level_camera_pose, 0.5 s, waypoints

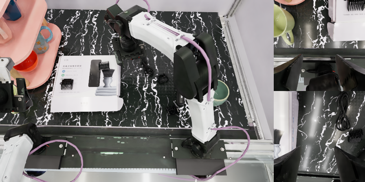R -19 605 437, -1 96 28, 97 -6 25, 65. L -391 548 230, 0 82 57, 100 0 -1, 64. Camera 724, 1 90 45, 100 -1 0
R495651359499596528597494525065 L402637308500582557600500499064

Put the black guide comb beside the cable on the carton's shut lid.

R530664355497600507590500543065
